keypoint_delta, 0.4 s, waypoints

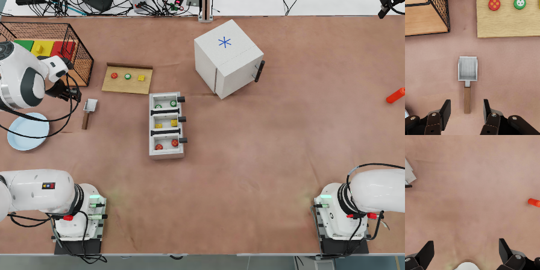R 558 542 566, 0 100 -4, 100 0 8, 89. L -533 878 478, 3 99 13, 99 -1 -12, 49. Camera 1044, 0 94 34, 100 0 0

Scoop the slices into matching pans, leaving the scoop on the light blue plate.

L491565486502500499493498504
